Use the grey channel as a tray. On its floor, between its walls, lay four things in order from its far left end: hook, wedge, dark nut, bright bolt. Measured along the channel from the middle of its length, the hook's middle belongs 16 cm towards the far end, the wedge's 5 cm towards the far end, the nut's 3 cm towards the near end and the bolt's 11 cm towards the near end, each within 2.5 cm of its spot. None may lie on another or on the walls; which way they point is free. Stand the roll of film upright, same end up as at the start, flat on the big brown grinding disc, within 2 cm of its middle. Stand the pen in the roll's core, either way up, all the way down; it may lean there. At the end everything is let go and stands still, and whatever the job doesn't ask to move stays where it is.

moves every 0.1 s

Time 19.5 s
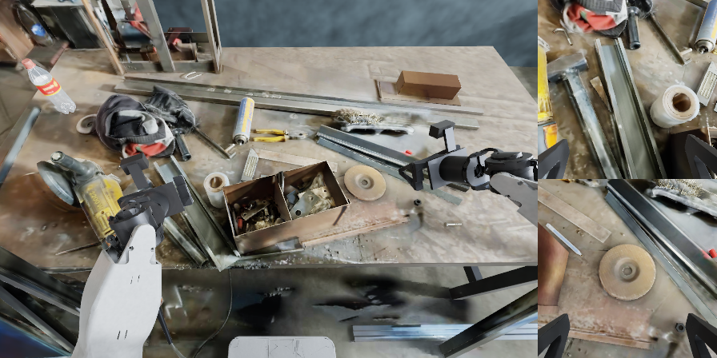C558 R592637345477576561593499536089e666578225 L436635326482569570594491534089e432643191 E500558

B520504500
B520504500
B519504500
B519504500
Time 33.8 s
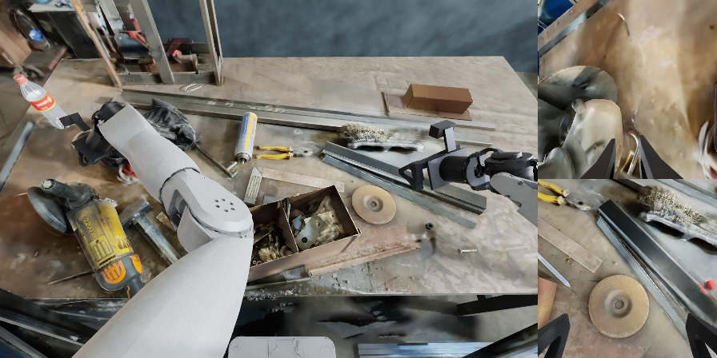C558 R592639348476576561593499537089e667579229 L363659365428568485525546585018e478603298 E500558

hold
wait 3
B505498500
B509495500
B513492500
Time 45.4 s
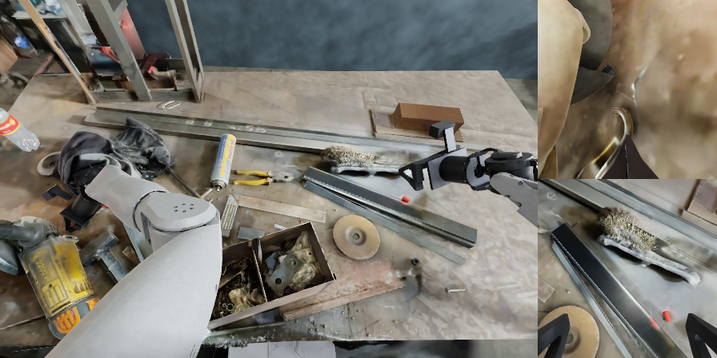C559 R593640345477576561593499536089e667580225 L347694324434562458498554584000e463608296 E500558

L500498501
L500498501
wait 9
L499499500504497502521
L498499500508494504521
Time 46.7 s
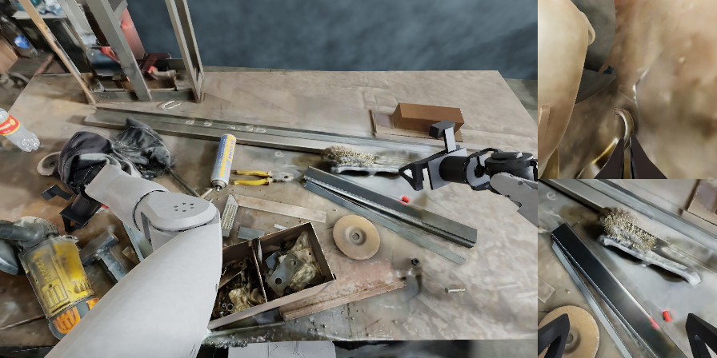C559 R593640345477576561593499536089e667580225 L347693324434562458495552585012e463608296 E500558

L498500501511492505516
L497501500512491506500
L496502499511492507500
L495503497509493507500
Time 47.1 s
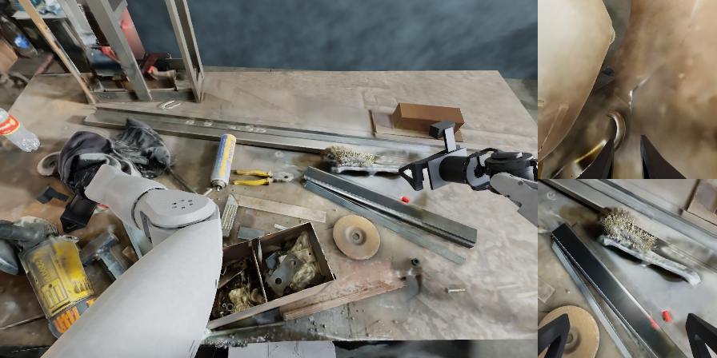C559 R593640345477576561593499536089e667580225 L346693325432562461481536591020e463607297 E500558

L494506494506495506500
L494509493504497505500
L493509493501499504500
L493509491499500504500
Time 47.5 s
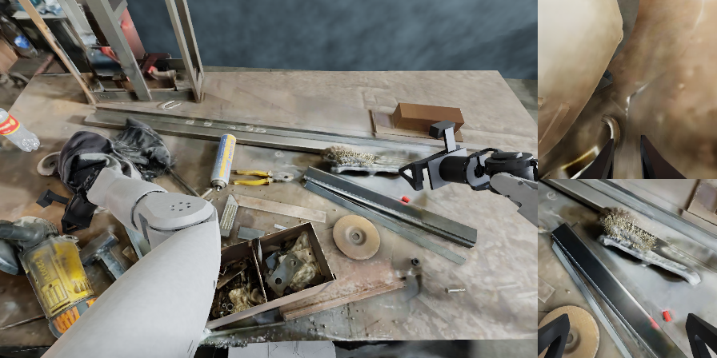C559 R593640345477576561593499536089e667580225 L344695325429559462476530592020e462608296 E500558

L495506492
L495506492498501501500
L495506493497503500500
L496506492497502499500
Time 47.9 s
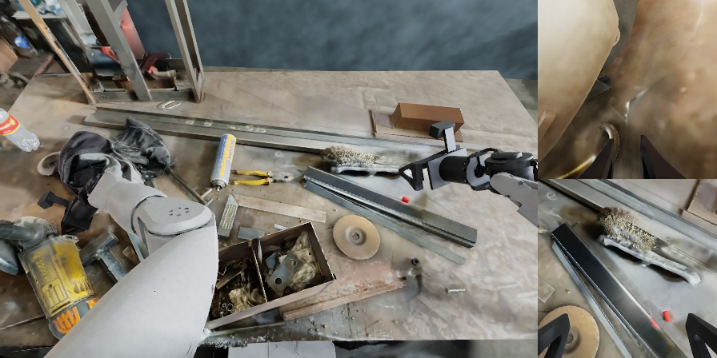C559 R593640345477576561593499536089e667580225 L342696324427557463478531592020e461610294 E500558

L496506491496501499500
L496505493496502500500
L496505494497502500500
L497505493
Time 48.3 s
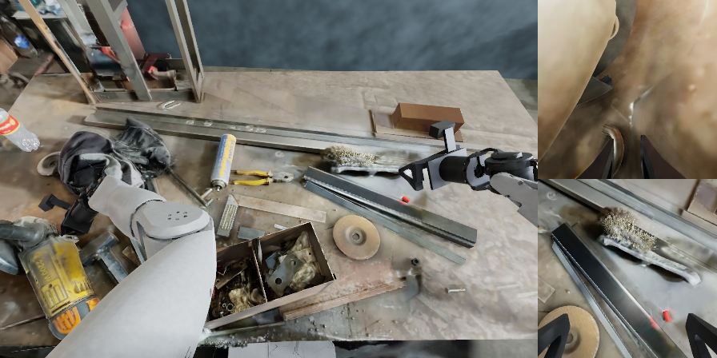C559 R593640345477576561593499536089e667580225 L342698322426556462480535592020e460611293 E500558

L498504496
L498502497
L498502496
L498501496
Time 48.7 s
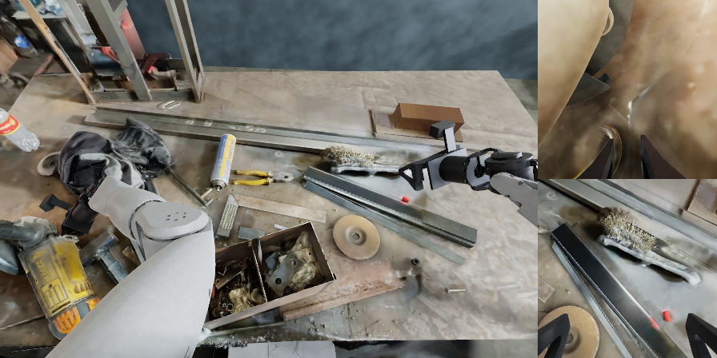C559 R593640345477576561593499536089e667580225 L342699322426556463480535592020e460612293 E500558

L498501496
L499501496
L500500498
hold
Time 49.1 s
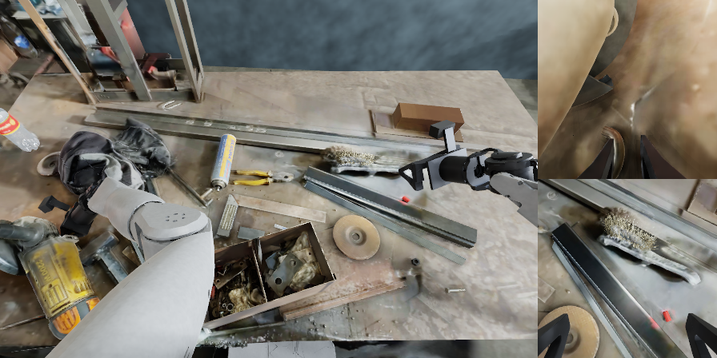C559 R593640345477576561593499536089e667580225 L341699321426556462480536591020e459612293 E500558

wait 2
L500500499500500499500
L500501498501501498500
L500500498
L500500497
L503502500501500499500
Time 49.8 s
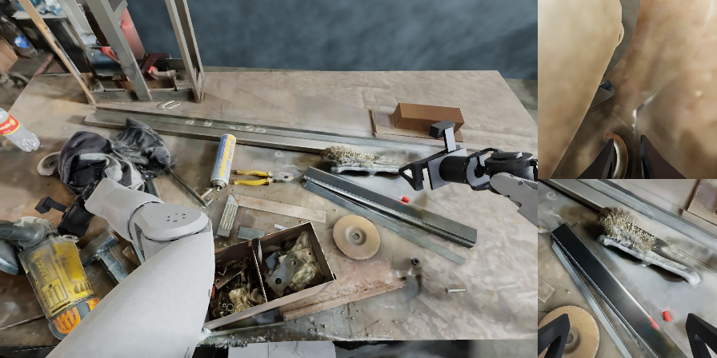C559 R593640345477576561593499536089e667580225 L340699321426557463481535592020e460612293 E500558

L505502503502502497500
L505502505503503496500
L505500506504503496500
L506500508505504494500
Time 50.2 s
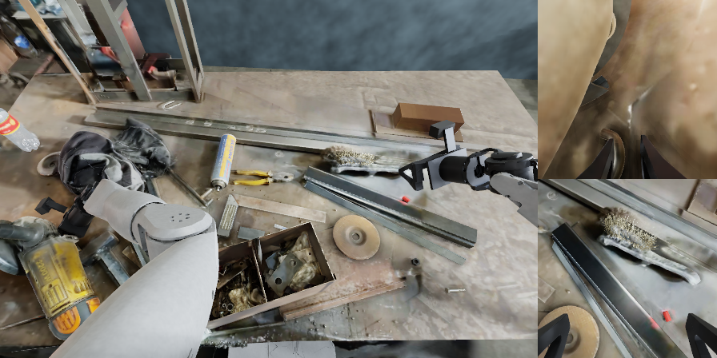C559 R593640345477576561593499536089e667580225 L340700321427561468487533594020e462612293 E500558

L508501509505505492500
L509501510505506492500
L509501512505506492500
L509502511505506491500
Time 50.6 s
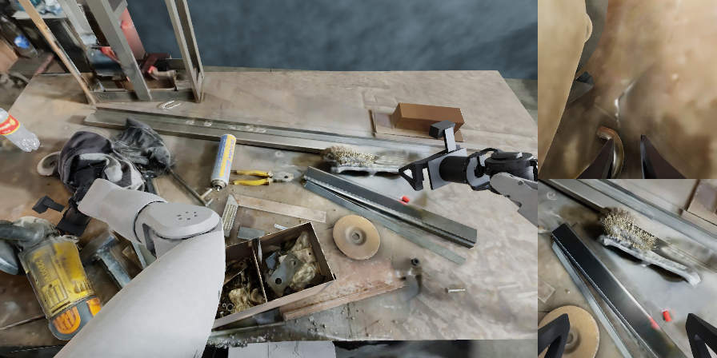C559 R593640345477576561593499536089e667580225 L342699324432570478497528596020e465611293 E500558

L509502511505507491500e508505495
L510502511504508491500e508507493
L510503508503508492500
L510505504502507492500
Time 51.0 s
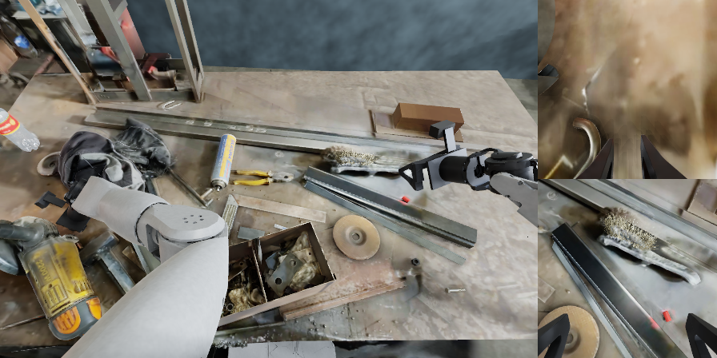C559 R593640345477576561593499536089e667580225 L345700330440579490511521597021e467613292 E500558

L508501506502508494500
L506499506502509495500
L507500505502508495500
L505502501501504497500
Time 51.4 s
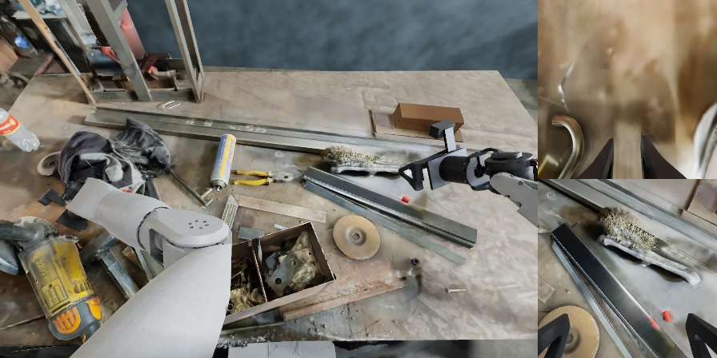C559 R593640345477576561593499536089e667580225 L347701333445583499523516596021e468615290 E500558

L504501501501504498500
L505500504502507498500
L505499504502507498500
L505501501501506498500
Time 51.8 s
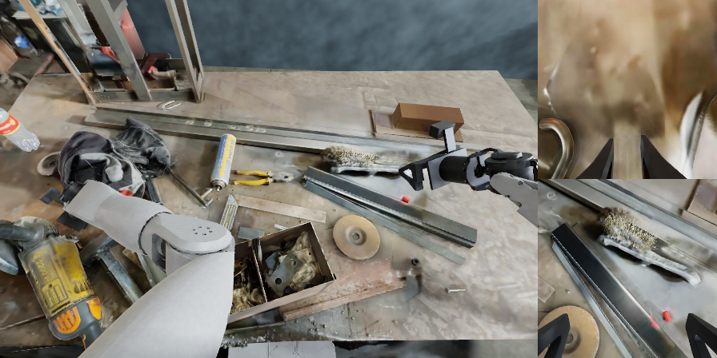C559 R593640345477576561593499536089e667580225 L349701335447585507532512594021e469616288 E500558

L504501500501504499500
L502501499e502495503
Le502493505
L502499501
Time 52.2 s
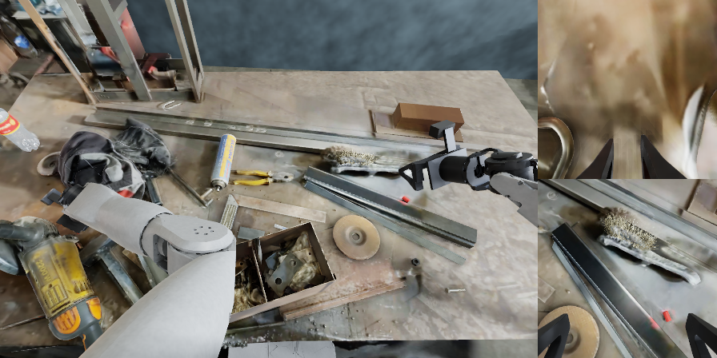C559 R593640345477576561593499536089e667580225 L349701334448585508534512593021e470616288 E500558

L501498502
hold
hold
L500497498500499501500
L499494497500497502500
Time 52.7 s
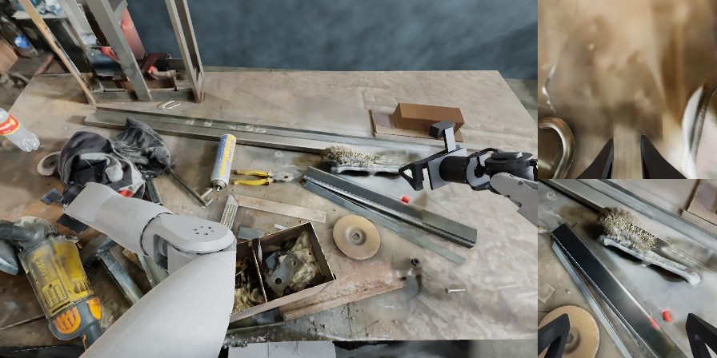C559 R593640345477576561593499536089e667580225 L349701334447585507533513594021e470616289 E500558

L498491495499493504500
L496490493499490506500
L494489495499488508500
L493490495498488509500
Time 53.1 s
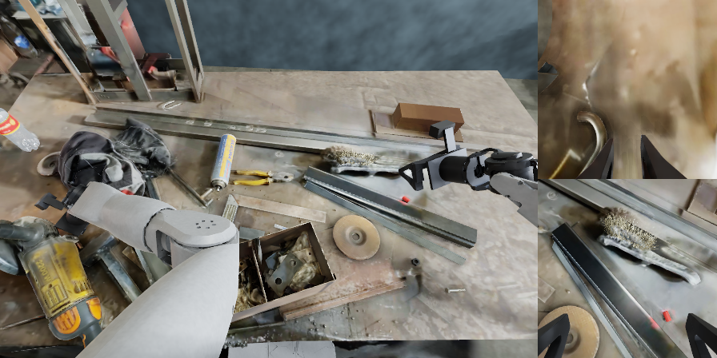C559 R593640345477576561593499536089e667580225 L347699328440580497519518596021e472614290 E500558

L493493495497487509500
L493497494497487509500
L491499494496488510500
L488498493496488510500
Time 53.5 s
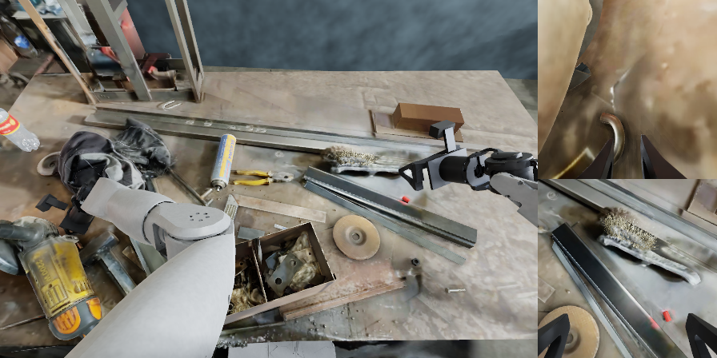C559 R593640345477576561593499536089e667580225 L345698325430569478496526596021e469611293 E500558

L490500494496490508500
L491500495497492507500
L494499498498496504500
L495500498499497503500
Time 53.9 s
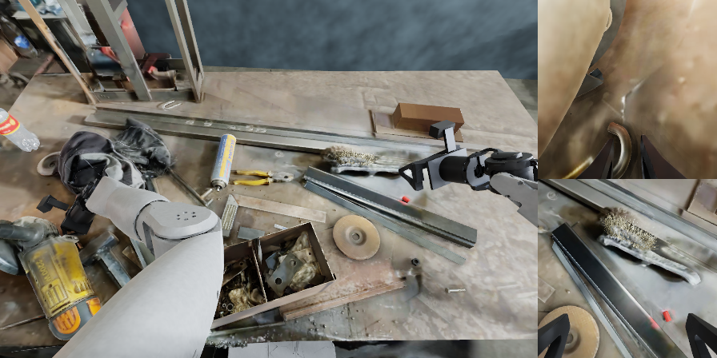C559 R593640345477576561593499536089e667580225 L343699324428562470485529595021e464611293 E500558

L496501497498497503500
L496502497499498502500
L496502498
L497501498
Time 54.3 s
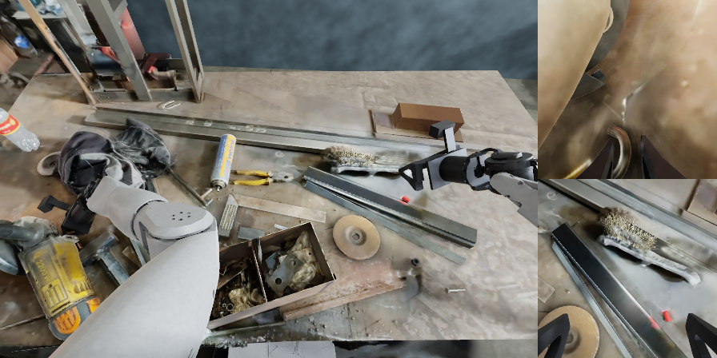C559 R593640345477576561593499536089e667580225 L342699323427560467482530594021e462611293 E500558

L497501497
L498501498
L498502499
L498502499
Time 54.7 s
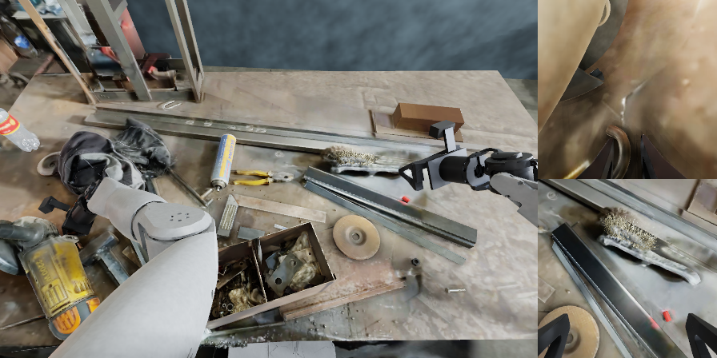C559 R593640345477576561593499536089e667580225 L342700323427560467482530594021e461612293 E500558

L498501498
L498500498
L498500498
L498500498
L498500498
L499500498
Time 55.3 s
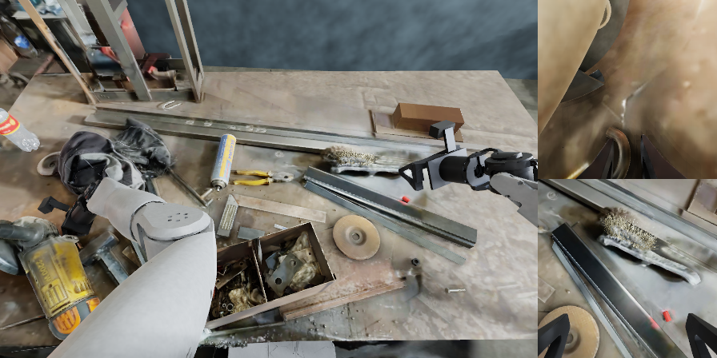C559 R593640345477576561593499536089e667580225 L341700323427560467481530594021e460612293 E500558

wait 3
L501500500501500499500
L501500501501500498500
L502501504502502496500
L503501505503503495500
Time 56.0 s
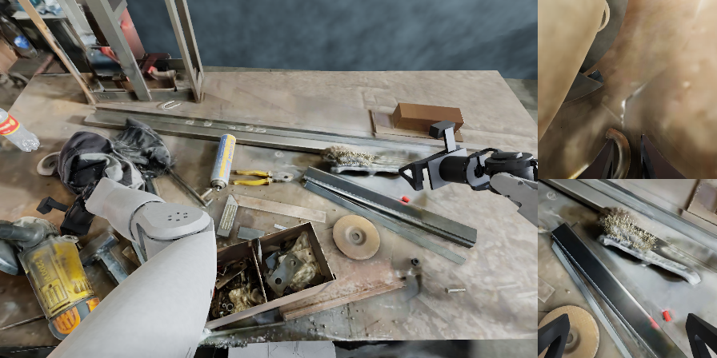C559 R593640345477576561593499536089e667580225 L341700323428562468483529594021e460611293 E500558

L504501507504504494500
L506500507503504494500
L507499509503505494500
L508499511503506493500
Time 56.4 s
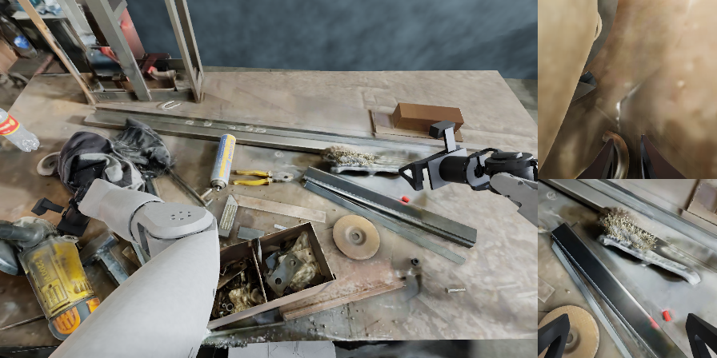C559 R593640345477576561593499536089e667580225 L340700323431568474490526596021e462611293 E500558

L509499513503508492500e511503496
L510499514504509492500e511505495
L511501512503509493500
L510500506502508493500
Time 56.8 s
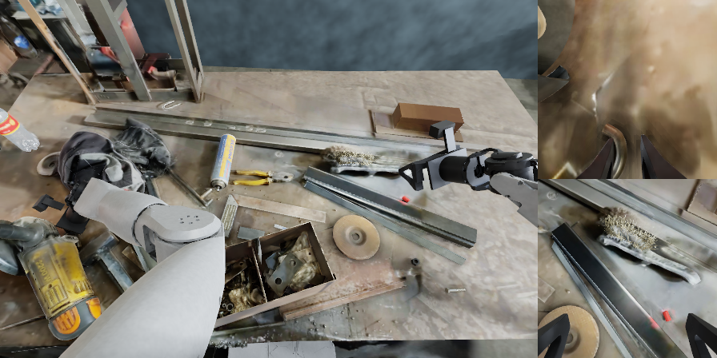C559 R593640345477576561593499536089e667580225 L343701328436576486504521598021e465613292 E500558

L508499508502508493500
L508499509502509494500
L509499510502509495500
L510500509502508495500
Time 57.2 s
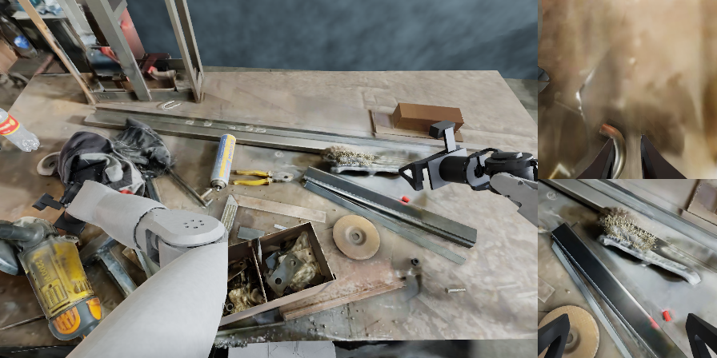C559 R593640345477576561593499536089e667580225 L344701330442581496516517597021e467614290 E500558

L510500509501508496500
L509499509502508496500
L509500507501506497500
L507499505501505498500
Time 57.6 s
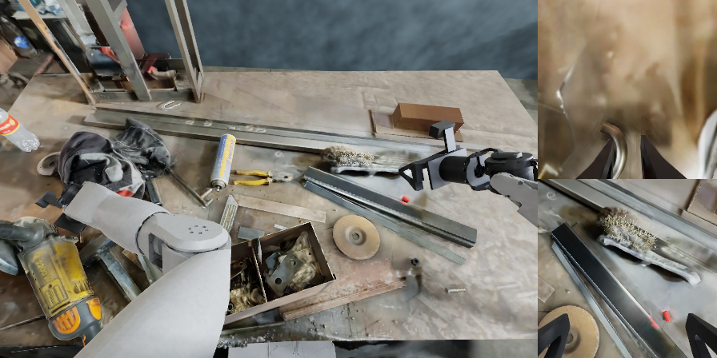C559 R593640345477576561593499536089e667580225 L346701332445584503525513596021e468616289 E500558

L506499504501504498500
L506499504500503499500
L505499503
L505499503
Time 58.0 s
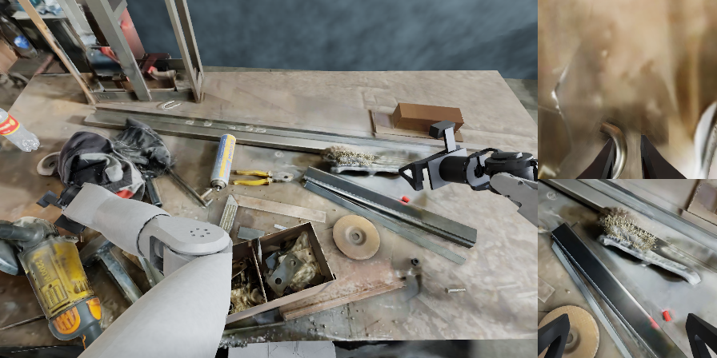C559 R593640345477576561593499536089e667580225 L346701333446584505528512595021e468617288 E500558

L505499503
L505499503
L504499503
L502498503
L501499502
L501499502
L501499502
L501499501
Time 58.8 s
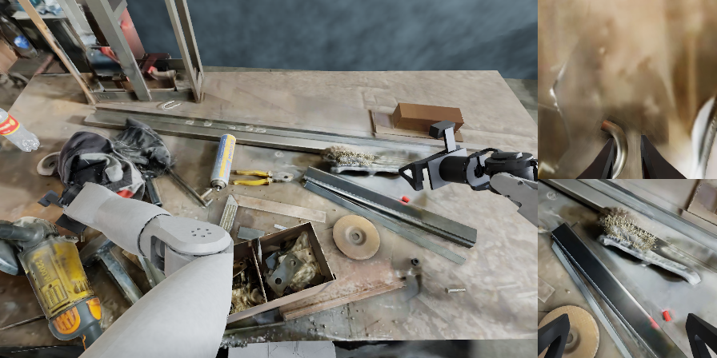C559 R593640345477576561593499536089e667580225 L347701333446584505529513595021e469617288 E500558

L501499501500500500488
L501499501500500500488
L500499500500500500494
L499499498
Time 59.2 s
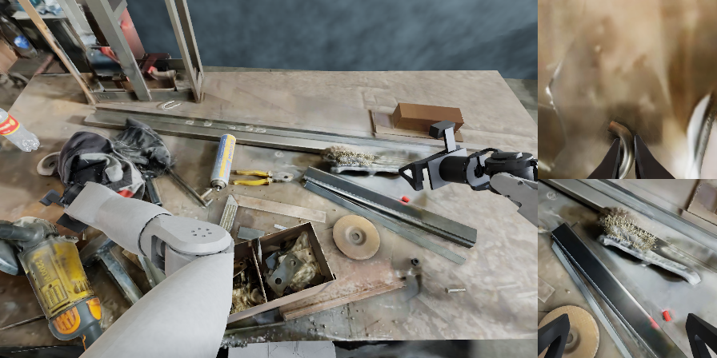C559 R593640345477576561593499536089e667580225 L348701334446584505529513595011e469617288 E500558

L498498499500500500490
L498497499500500500490e499493505
L500492500500500500491e503491507
L502487499
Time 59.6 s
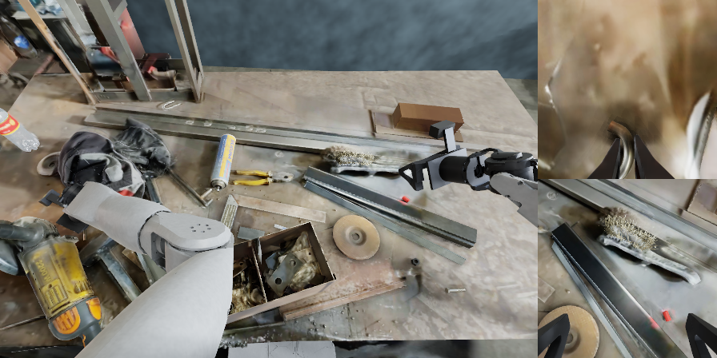C559 R593640345477576561593499536089e667580225 L349701333448585505529512595011e470615289 E500558

L505480505
L503475507
L501475509
L500477509
